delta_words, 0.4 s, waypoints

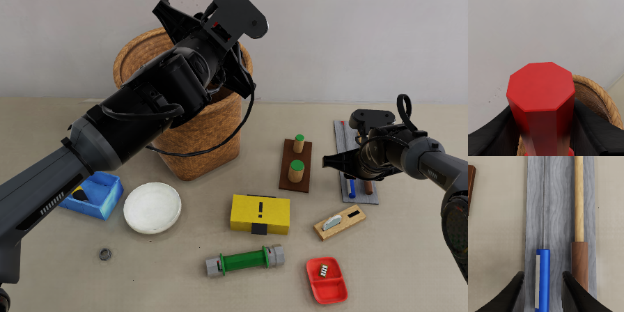R 255 661 490, 3 91 42, 100 0 -8, 26. L -23 342 500, 19 34 92, 73 58 -36, 34. Camera 723, 0 78 63, 100 0 0

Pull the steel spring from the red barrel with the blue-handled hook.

R right 0 open 1 L left 51 up 2 away 117 tipaway 3 ccw 5 tipright 33 close 34
